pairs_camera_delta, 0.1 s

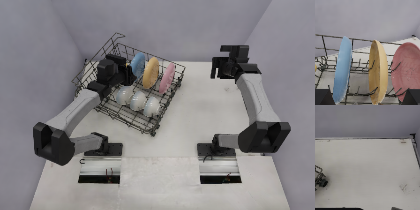R 323 -154 799, 1 -30 95, 100 1 -1, 74. L -134 -145 810, 49 -48 73, 87 33 -37, 33. Camera 855, 0 -49 -87

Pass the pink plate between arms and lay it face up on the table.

L: position x=+39 y=+18 z=-2 rotation rx=+3.3 ry=+8.5 rz=+4.2 grip=-1
